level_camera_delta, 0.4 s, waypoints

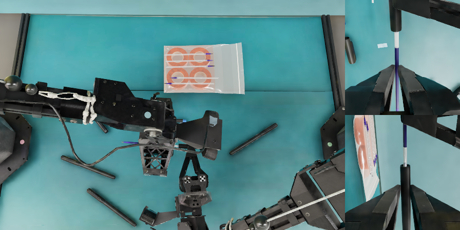R 38 697 134, -9 -1 100, -1 -100 -1, 9. L -29 687 149, 1 100 1, -7 1 -100, 2. Camera 801, 0 95 30, 100 0 0

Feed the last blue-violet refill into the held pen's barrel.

R500500500500500500491 L509500500500500498498
